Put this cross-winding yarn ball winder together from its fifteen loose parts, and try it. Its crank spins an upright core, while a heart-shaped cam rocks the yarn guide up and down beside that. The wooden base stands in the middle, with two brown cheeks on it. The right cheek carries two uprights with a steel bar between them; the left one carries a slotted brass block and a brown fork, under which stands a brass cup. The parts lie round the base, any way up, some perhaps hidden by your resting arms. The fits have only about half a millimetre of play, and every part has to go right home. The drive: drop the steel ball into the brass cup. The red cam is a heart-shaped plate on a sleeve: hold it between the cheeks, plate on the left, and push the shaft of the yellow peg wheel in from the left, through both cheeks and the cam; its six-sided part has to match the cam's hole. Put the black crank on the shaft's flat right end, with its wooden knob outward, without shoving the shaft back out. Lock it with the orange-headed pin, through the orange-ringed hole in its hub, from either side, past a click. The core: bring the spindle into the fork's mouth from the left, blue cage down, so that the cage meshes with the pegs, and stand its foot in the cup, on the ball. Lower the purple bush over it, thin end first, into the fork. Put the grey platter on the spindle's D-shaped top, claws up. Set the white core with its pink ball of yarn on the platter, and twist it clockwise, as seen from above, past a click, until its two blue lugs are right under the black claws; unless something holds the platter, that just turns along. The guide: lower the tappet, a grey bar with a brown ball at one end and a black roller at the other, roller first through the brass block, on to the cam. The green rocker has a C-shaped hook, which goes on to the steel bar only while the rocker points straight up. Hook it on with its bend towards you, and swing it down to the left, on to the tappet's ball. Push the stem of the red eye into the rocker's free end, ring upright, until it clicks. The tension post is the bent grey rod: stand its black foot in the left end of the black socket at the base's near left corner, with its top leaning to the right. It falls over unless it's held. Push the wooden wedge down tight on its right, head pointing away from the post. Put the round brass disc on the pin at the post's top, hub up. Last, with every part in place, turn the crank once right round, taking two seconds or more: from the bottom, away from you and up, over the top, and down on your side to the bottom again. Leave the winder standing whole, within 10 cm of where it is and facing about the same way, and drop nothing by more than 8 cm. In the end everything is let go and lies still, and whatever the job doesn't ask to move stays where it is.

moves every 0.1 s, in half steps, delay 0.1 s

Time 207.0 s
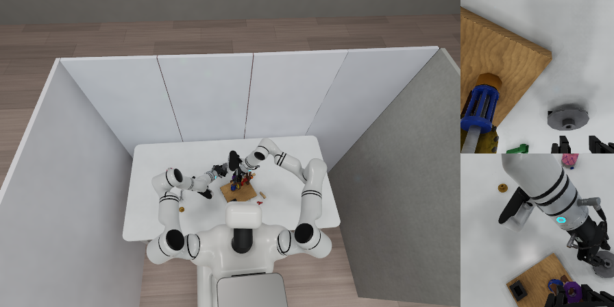C561 R511792374468595503506498600025e584713344 L497823402539570560416500554031e447716340

R500510500
R500504500
hold
hold
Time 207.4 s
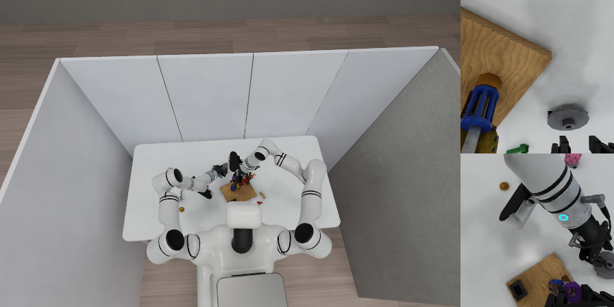C561 R511793374468595503505499600025e584714344 L497823402539570560416500555031e447716340

R500510500502500502490
R500518500502498502490
R501522496
R498520498
R500522498
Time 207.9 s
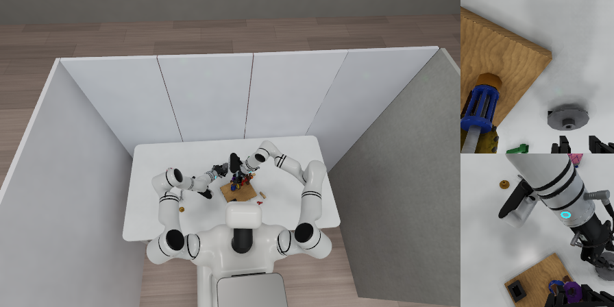C561 R511797374467594503503498600025e585716343 L497823402539570560416500555031e447716340

R500522498
R498516498
R494508497
R496508497
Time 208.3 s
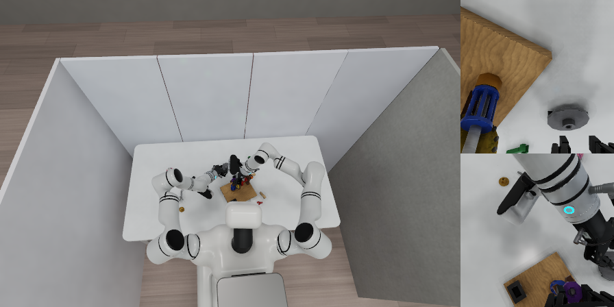C561 R511800373467594503503498600025e584718343 L497823402539570560416500555031e447716340

R500512498
R502518498
R506524499
R508522497
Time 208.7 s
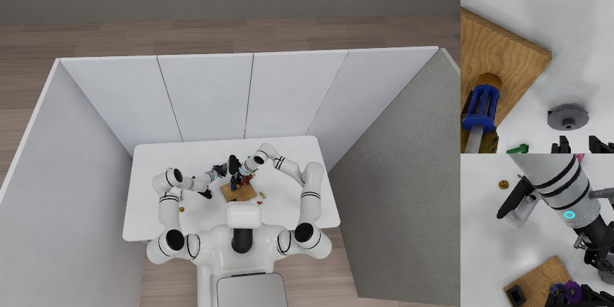C561 R509800374466594504503497600025e584718343 L497823402539570560416500555031e447716340

R508524497
R500500500500500500490
R500500500
R500492500
